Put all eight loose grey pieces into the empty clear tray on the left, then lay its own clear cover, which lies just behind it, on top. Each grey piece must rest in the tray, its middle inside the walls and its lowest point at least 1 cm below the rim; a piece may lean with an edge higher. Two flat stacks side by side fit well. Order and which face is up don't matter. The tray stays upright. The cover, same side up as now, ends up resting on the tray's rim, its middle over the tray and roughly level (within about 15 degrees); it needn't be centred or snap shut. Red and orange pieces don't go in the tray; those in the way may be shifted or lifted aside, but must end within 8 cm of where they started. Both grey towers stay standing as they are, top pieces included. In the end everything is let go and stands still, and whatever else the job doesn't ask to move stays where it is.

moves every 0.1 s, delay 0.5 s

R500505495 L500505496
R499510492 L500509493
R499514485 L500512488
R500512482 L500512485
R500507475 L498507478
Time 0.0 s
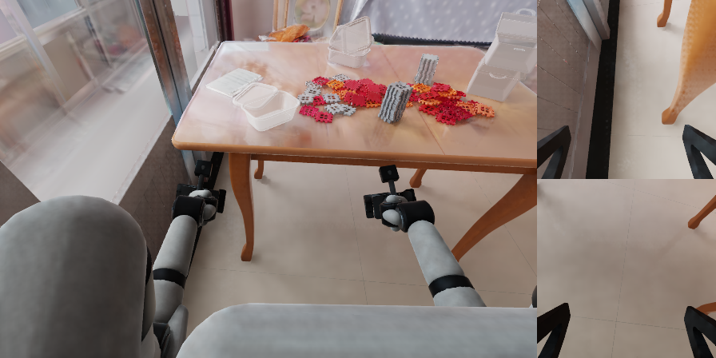C546 R588660382514568572598479501089e576604266 L450659385490566574598518497089e457604267

R499501470 L498502474
R499495467e497509465 L496488475e501508471
R500492466e496507464 L495477477e501506473
R501473479 L497460489
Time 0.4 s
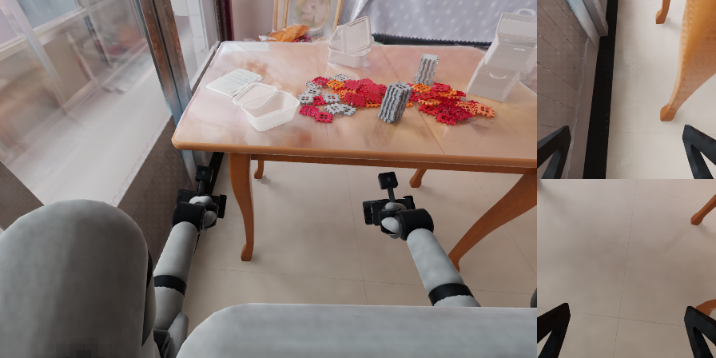C546 R588664377513568572598479501089e576605262 L450663381491567574599517497089e457605264

R500456491 L499453497
R502442502 L497449502
R501441503 L497449502
R500445502 L498447503
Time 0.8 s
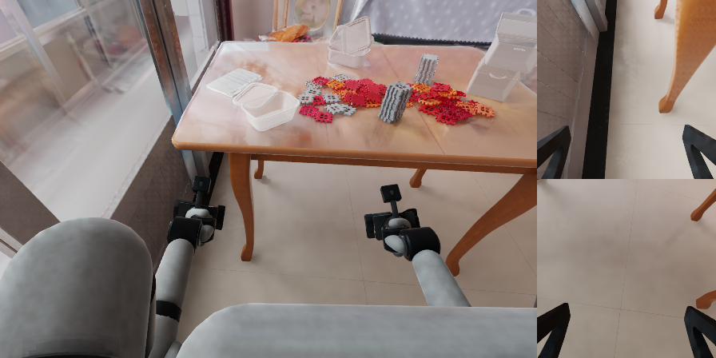C546 R586663364514568572598479501089e576608250 L450659371491567574598517497089e456608255

R500443503 L498445504
R500441503 L499445504
R500441503 L498445503
R500442503 L498445503
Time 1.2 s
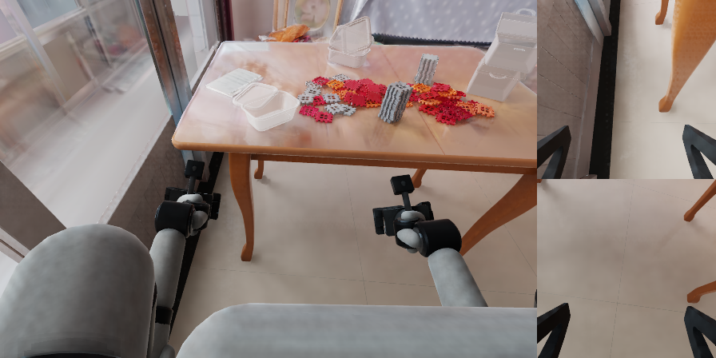C546 R586644361514569571598479501089e578608246 L450641369491567573599517497089e454608253

R500441503 L499445504
R499441503 L500445504
R499442503 L499445503
R502454504 L502462500498505502500
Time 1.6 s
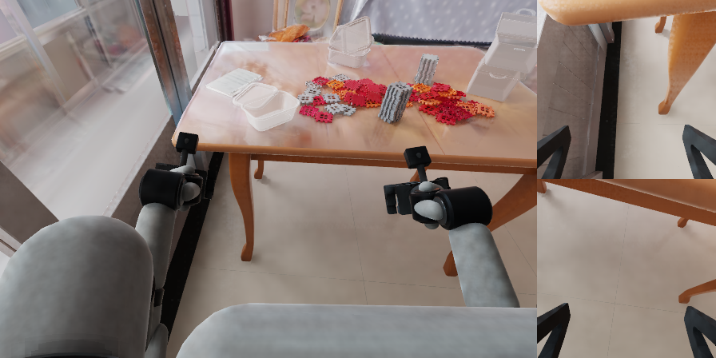C546 R587625361514569571598479501089e581606250 L450623369491567573599517497089e452606257

R504467506 L502478496494510505500
R502474504 L503487492491512506500
R500470504 L503486493491513506500
R499469505 L505482494491513505500
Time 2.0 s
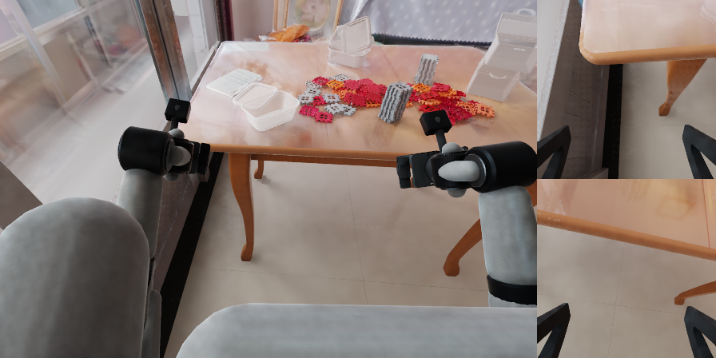C546 R585599361512568572598481502089e586601260 L450600370492568573599515496089e447599265

R501469505 L503481495492512506500
R500470505 L504482495492513505500
R500469506 L504483494491513505500
R500470506 L503481494491512506500
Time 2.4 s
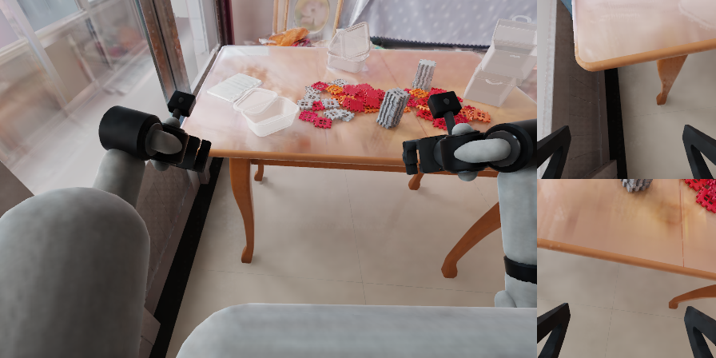C546 R587594361513568572598480501089e590596262 L454600366500575566595521477089e437590267

R500469505 L504480495492513505500e474426508
R500470505 L503480496493513505500e476421509
R500470505 L496479496493511507500
R500469505 L499476498493512506500
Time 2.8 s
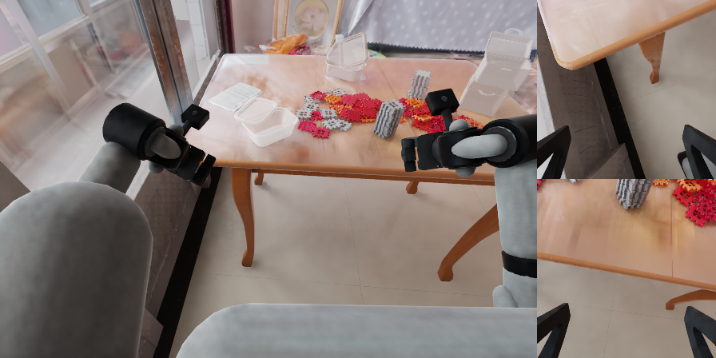C546 R589595363514568572598479501089e591596264 L458608363506583555587522456089e427580268

R499469505 L502477498493512505500
R500469506 L502476499493512506500
R500469506 L503477499493512505500e503442513
R500470505 L504477499494513505500e504446513
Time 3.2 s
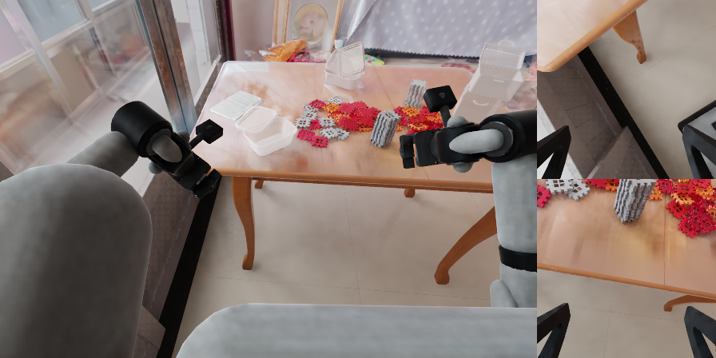C546 R585591361513568572598479502089e588593262 L457611353509591541576520438089e417561265

R500470505 L503475501494513505500
R500469506 L505475501494513504500
R499470506 L508477501493513504500
R499471505 L509480499493512504500
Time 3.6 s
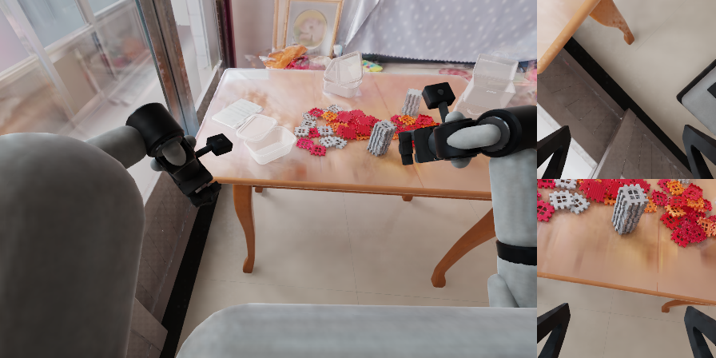C546 R586592361514568572598479501089e588594262 L461619348510596526561515422089e416551270

R500475504 L509481501495510503500
R500480503 L508483501497508502500
R500487502 L505488503499505501500
R500490502 L504491502498504501500
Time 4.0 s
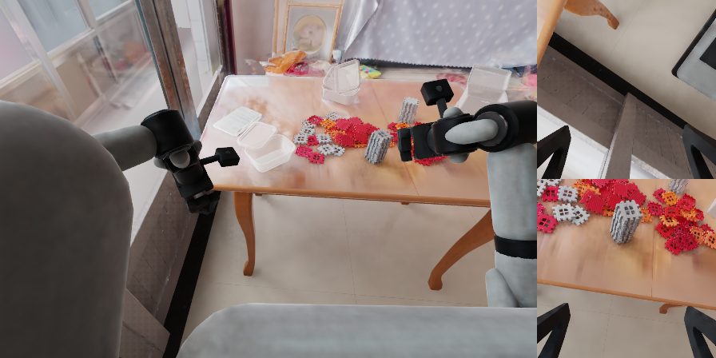C546 R585591369513568572598479502089e588592270 L460622352506599514548510413089e418543279

R500491502 L503493501498505501500
R500490502 L505493501498505501500
R500488502 L505491501498505501500
R500489502 L505491502498505501500
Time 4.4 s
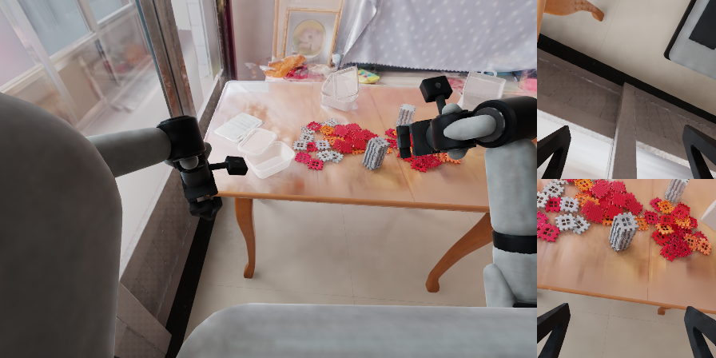C546 R585592372513568572598479502089e589594273 L463627351503600506536504407089e422543283

R500490502 L504492501498504501500
R500492502 L503493503499503501500
R500495501 L503494503
R500497501 L503496503
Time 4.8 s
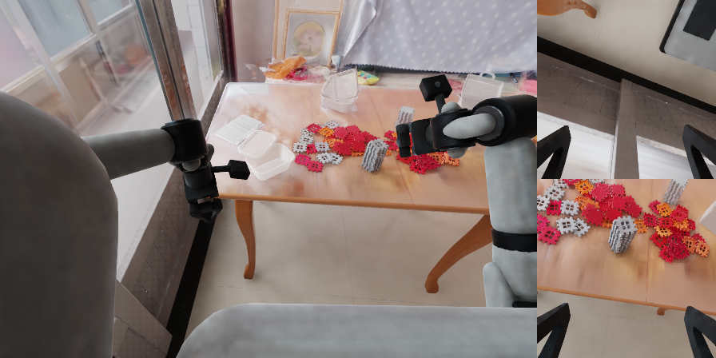C546 R587593371513568572598479502089e590595272 L465629349502600501531501405089e424543283

L503497503
L502498502
L502498502
L501498501
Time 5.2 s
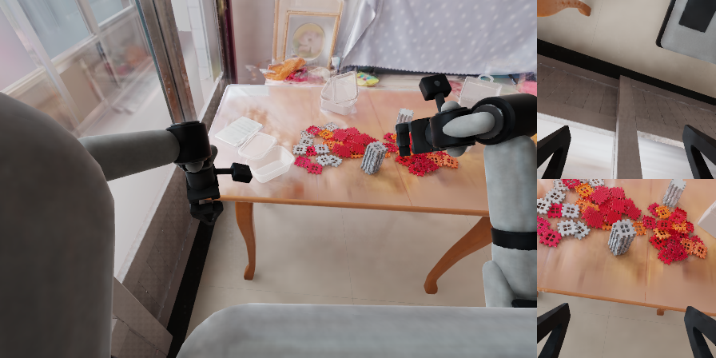C546 R586591371514568572598479501089e589593271 L465629349500600498526498403089e424542286

L501498501
hold
hold
hold
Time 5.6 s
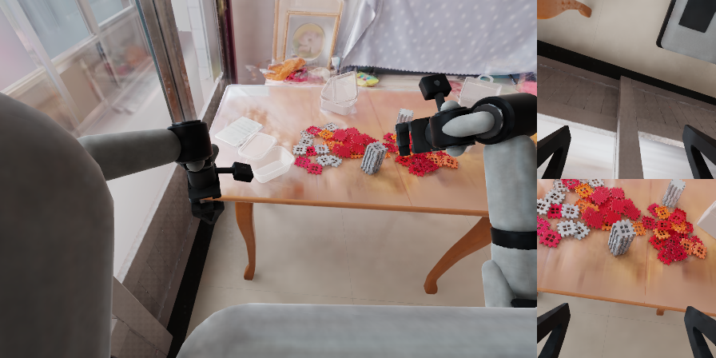C546 R586591371514568572598479501089e588593272 L465629349500600498525498403089e425542286

B505499496
B510499493
B515498491
B518497489
B519496489
B519496489
B519496489
B518496489
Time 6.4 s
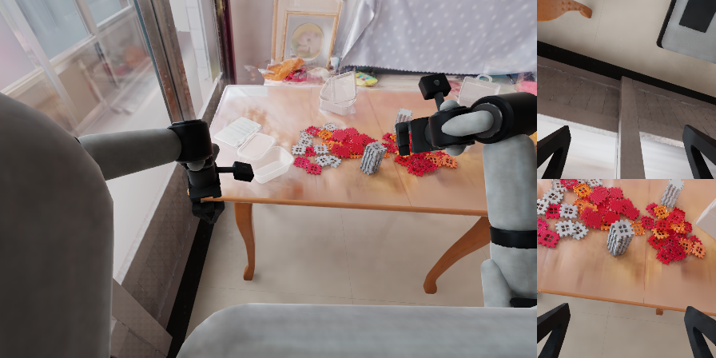C546 R587591371515568572598479500089e588593272 L466629350500600498525498403089e425542287

B518496489
B518497489
B519497489
B519497489
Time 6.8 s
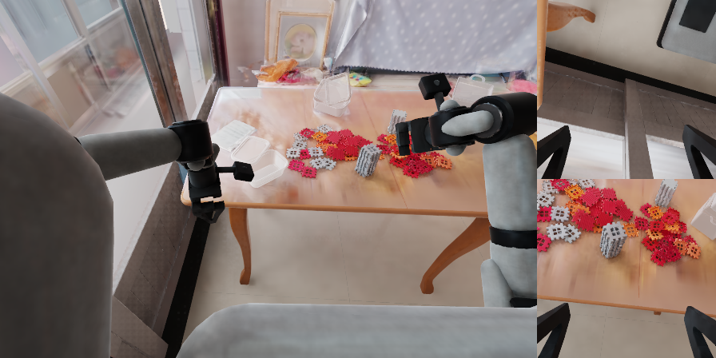C546 R582591374515568572598479500089e584593275 L461628353500600498525499403089e420541290

B519496489
B519496489
B519496489
B519496489
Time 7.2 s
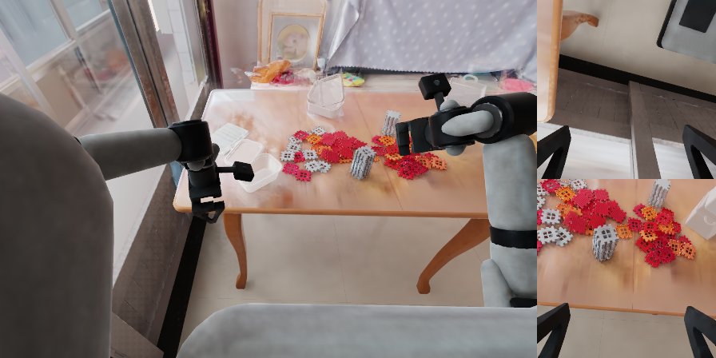C546 R587592372515568572598479500089e588593272 L466629351500600499525499403089e425542287

B519497489
B519497489
B518497489
B518496489
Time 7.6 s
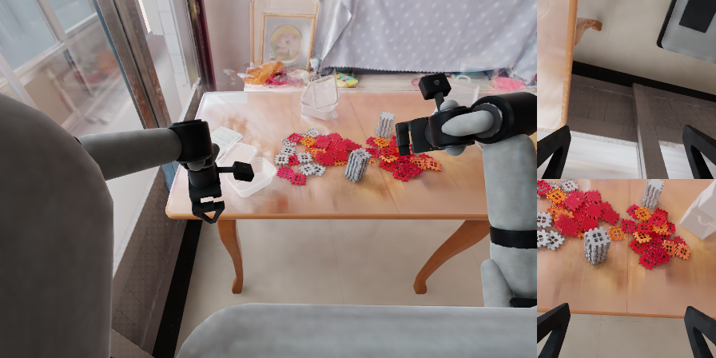C546 R586591374514568572598479500089e588593275 L465629352500600499525499403089e424542289

B519496489
B519496489
B519496489
B519497489
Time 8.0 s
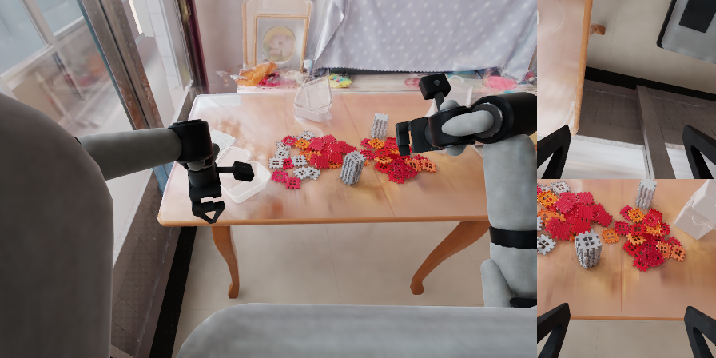C546 R586597373515568572598479500089e588599274 L465634352500600499525499403089e424547289

B519497489
B519497489
B519496489
B519496489
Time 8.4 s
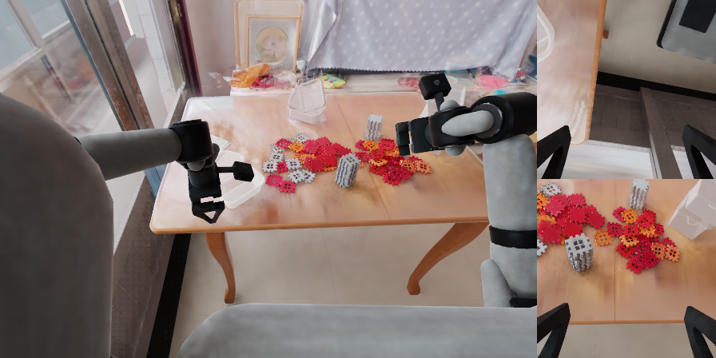C546 R586592372514568572598479501089e588594273 L465629350500600499525499403089e425543287

B519496489
B519496489
B518497489
B518497489
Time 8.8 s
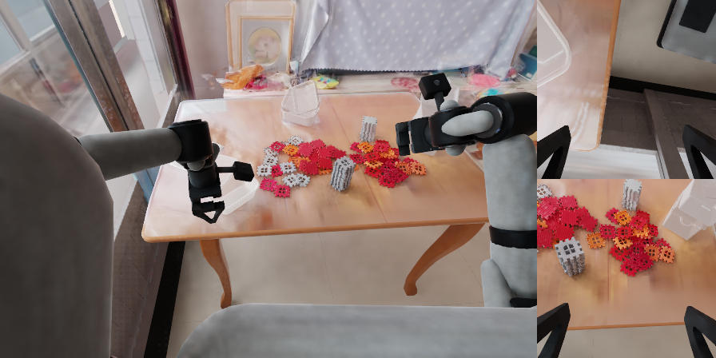C547 R589595369514568572598479501089e592597269 L468632346500600499526499403089e428545283

B518497489
B519497489
B519496489
B519496489
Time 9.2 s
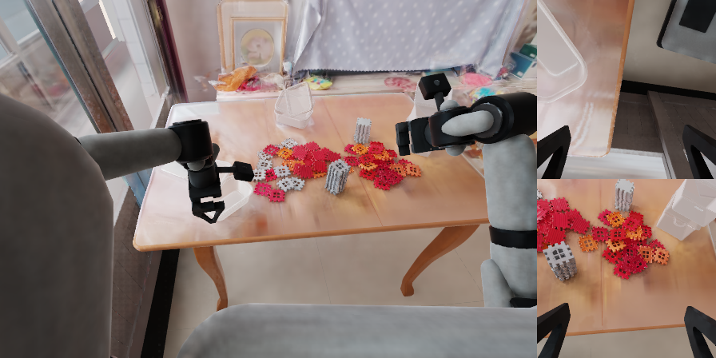C546 R585593372514568572598479500089e587594273 L464630350500600499525499403089e423543287

B519496489
B519497489
B519497489
B519497489
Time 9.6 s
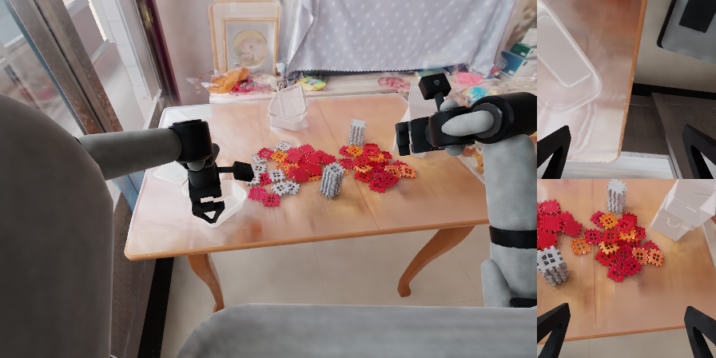C546 R588593373514568572598479501089e591595274 L467630350500600499526499403089e427543286

B519496489
B519496489
B519496489
B519497489
